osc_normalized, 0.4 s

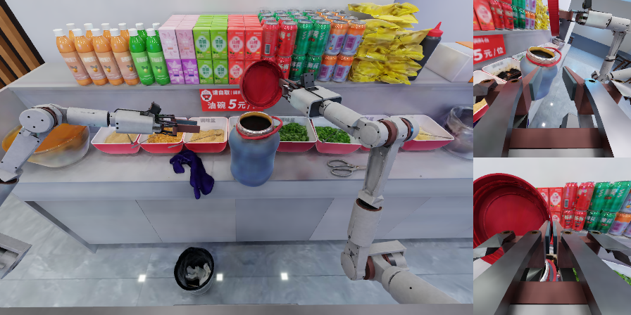R 690 -145 1214, 94 31 -14, 31 -95 1, 4. L 588 119 1132, 26 -92 -30, -90 -34 26, 34. Base. Head 0 46. Camera 115 -1 1484, 70 -1 -71, -1 -100 0

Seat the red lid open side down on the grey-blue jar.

[0.000, 0.000, 0.000, 0.000, 0.000, 0.000, 1.00, 0.268, -0.358, 0.408, -0.420, 0.021, 0.078, -0.38, 0.000, 0.000, 0.001, 0.000, 0.000]
